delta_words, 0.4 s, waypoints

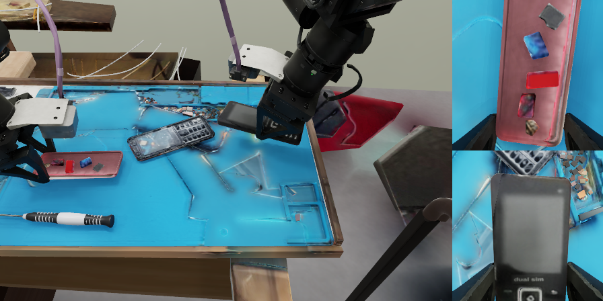R 70 361 383, -37 92 12, 33 1 95, 53. L -268 403 330, 31 95 2, 15 -3 -99, 52. Camera 429, 1 75 66, 100 -2 0

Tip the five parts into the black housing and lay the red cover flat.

R right 0 tipaway 0 close 7 L left 3 down 6 near 4 tipnear 1 tipleft 1 close 6
